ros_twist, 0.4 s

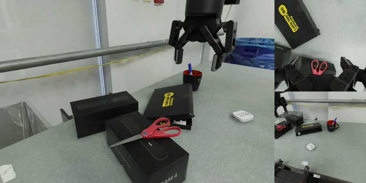R 499 171 221, 0 1 -100, -100 5 0, 85. Camera 345 553 322, 61 -68 -41, -75 -67 -1

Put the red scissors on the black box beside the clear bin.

twist: {linear: {x: 0.013, y: 0.109, z: -0.101}, angular: {x: -0.01, y: 0.01, z: -0.38}}
gripper: {position: 0.085}
